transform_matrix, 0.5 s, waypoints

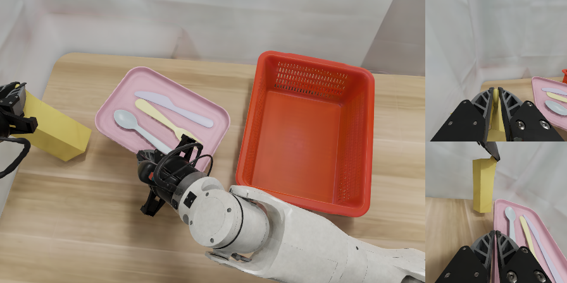R 352 167 152, 59 64 -49, 80 -48 35, 4. L 441 375 245, 88 -14 -45, -17 -99 -1, 9. Camera 95 39 802, 41 0 -91, 0 -100 0
right matrix: 0.018 0.804 0.595 0.352 0.600 -0.484 0.637 0.167 0.800 0.345 -0.491 0.152; gripper: 0.004
left matrix: 0.440 -0.166 0.882 0.441 -0.082 -0.986 -0.145 0.375 0.894 -0.008 -0.448 0.245; gripper: 0.009

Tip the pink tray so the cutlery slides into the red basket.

right matrix: 0.230 0.624 0.747 0.387 0.463 -0.745 0.480 0.091 0.856 0.236 -0.461 0.173; gripper: 0.000
left matrix: 0.439 -0.167 0.883 0.441 -0.083 -0.986 -0.145 0.375 0.894 -0.010 -0.447 0.245; gripper: 0.000
